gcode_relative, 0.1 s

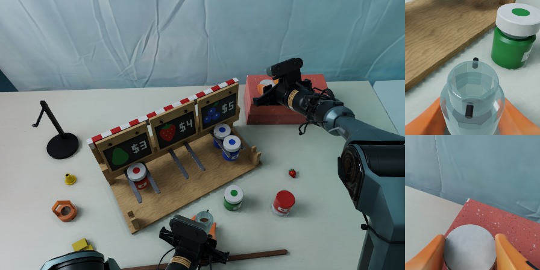R 593 -258 148, 83 31 -46, 36 -93 2, 45. L 252 -61 17, 82 -37 -44, -41 -91 1, 46. Camera -13 -46 746, 59 -3 -80, -5 -100 0

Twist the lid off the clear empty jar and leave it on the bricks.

T1 G91 G1 X2.0 Y-1.6 Z-2.6 A0.0 B-0.1 C-0.5 S0.0
T2 G91 G1 X0.0 Y0.0 Z0.0 A0.0 B0.0 C0.0 S0.3
